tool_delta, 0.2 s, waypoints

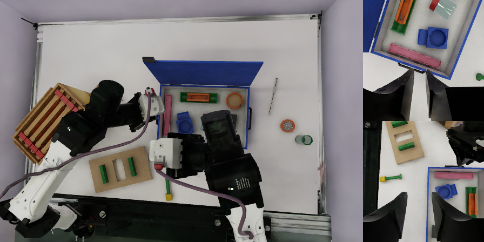R -97 587 -51, -84 54 -1, 2 5 100, 38. L -178 695 60, 67 72 17, 30 -6 -95, 18. Camera 896, -13 99 5, 99 13 0

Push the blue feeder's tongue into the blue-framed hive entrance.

R500500500500500500499 L495511539500499502499
